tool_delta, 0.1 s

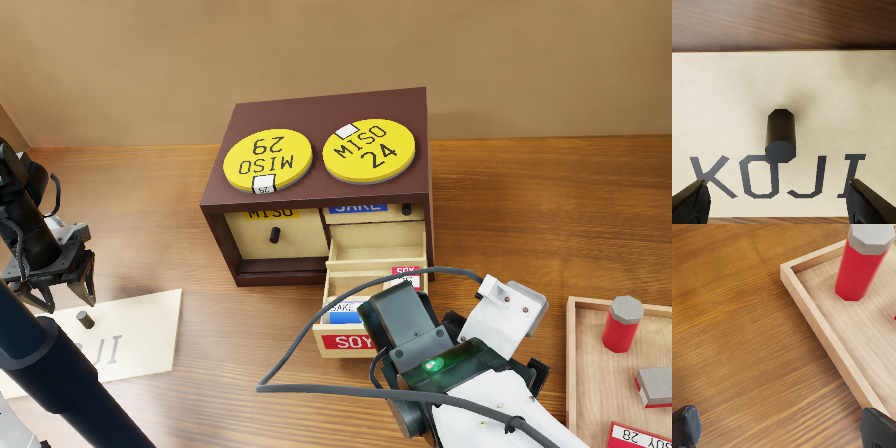R 94 583 345, 51 64 58, 74 2 -67, 66. L -511 633 525, 1 99 -14, 100 0 9, 59. Camera 700, -12 71 70, 99 16 0

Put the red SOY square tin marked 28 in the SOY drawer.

R518522517485493520499 L500500500500500500501
